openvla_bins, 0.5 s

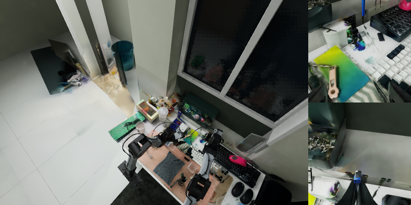R 478 257 1220, 45 -32 84, 86 42 -30, 5. L 240 295 1257, 92 11 38, 15 80 -58, 64. Camera 1301, 0 -59 -81

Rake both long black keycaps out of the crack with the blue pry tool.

135 121 149 148 138 121 0 128 128 128 128 128 128 164
